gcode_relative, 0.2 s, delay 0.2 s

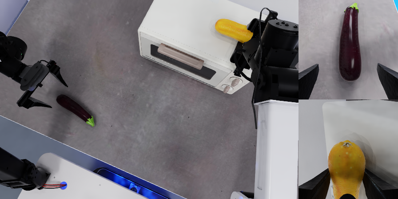R 617 -114 234, 75 23 -61, -63 0 -77, 45. L 270 366 70, -8 -56 -82, -99 17 -2, 84. Camera 231 1 759, 21 10 -97, 40 -92 -1

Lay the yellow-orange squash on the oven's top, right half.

T1 G91 G1 X0.0 Y0.0 Z0.0 A0.0 B0.0 C0.0 S27.8
T2 G91 G1 X0.4 Y0.0 Z-0.2 A0.0 B0.0 C0.0 S85.3
